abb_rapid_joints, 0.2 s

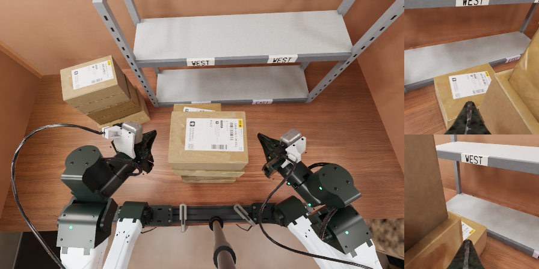R joints 26 22 35 -24 -8 0, 203 -131 308, 82 54 -17, 54 -84 -4, 0. L joints -4 32 45 -38 25 2, 219 156 313, 80 -47 -38, -46 -88 13, 0. Camera 50 10 786, 33 3 -94, -2 -100 -4
T_ROB_R: MoveAbsJ [26.4,22.3,34.7,-23.8,-7.7,-0.5], vmax, fine, tool0;
T_ROB_R: g_MoveTo 0.0;
T_ROB_L: MoveAbsJ [-3.9,32.2,44.7,-37.6,25.4,1.6], vmax, fine, tool0;
T_ROB_L: g_MoveTo 0.0;

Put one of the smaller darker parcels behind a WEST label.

T_ROB_R: MoveAbsJ [26.2,23.0,36.5,-23.8,-8.4,-0.2], vmax, fine, tool0;
T_ROB_L: MoveAbsJ [-4.3,32.1,46.2,-37.8,26.5,2.9], vmax, fine, tool0;
